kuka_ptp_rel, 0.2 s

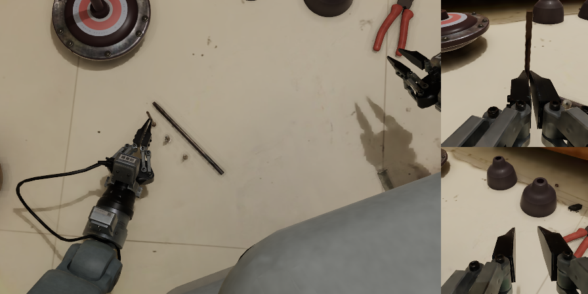R joints -52 8 -57 107 59 34 25, 312 -343 193, 79 21 -57, 26 -97 0, 24. L joints 59 -55 36 -58 -32 -45 -4, 381 105 60, 77 -59 -24, -61 -79 0, 4. Camera 108 58 1191, 16 -6 -99, -35 -94 0

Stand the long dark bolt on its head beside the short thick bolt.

R: GRIP(24.3)
L: PTP_REL {A1 1.98, A2 -1.09, A3 -4.58, A4 0.50, A5 1.81, A6 0.77, A7 2.56}
L: GRIP(0.0)
